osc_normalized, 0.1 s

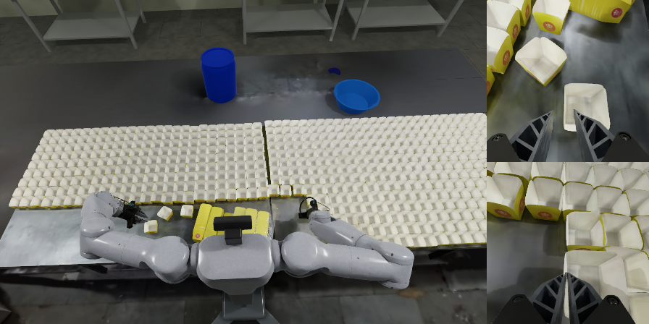R 306 -371 70, 56 -10 -82, -1 -99 11, 0. L 297 476 66, 0 -54 -84, -98 -16 10, 22. Camera -189 -34 1304, 55 0 -84, -4 -100 -2

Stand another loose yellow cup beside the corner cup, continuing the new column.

[0.016, -0.001, -0.033, 0.000, 0.000, 0.000, 1.00, 0.000, -0.018, -0.026, 0.000, 0.000, 0.000, 0.46]
